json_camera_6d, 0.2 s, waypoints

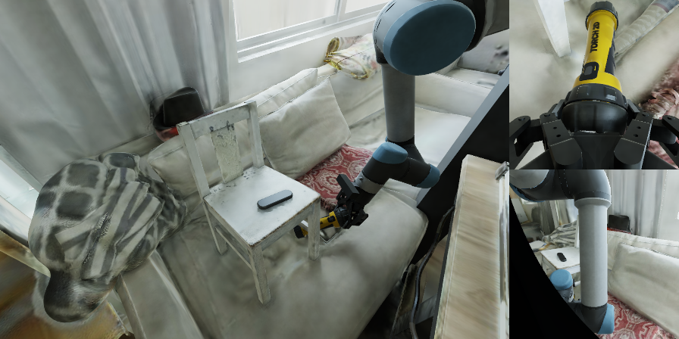R 313 174 784, -28 78 56, -13 -61 78, 64. Camera 825, -6 -72 -69
{"arm": {"position": [0.313, 0.174, 0.784], "rotation": [-0.951, -0.147, -0.270, -0.129, -0.606, 0.785], "gripper": 0.064}}

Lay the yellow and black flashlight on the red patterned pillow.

{"arm": {"position": [0.333, 0.143, 0.784], "rotation": [-0.948, -0.104, -0.299, -0.193, -0.558, 0.807], "gripper": 0.024}}
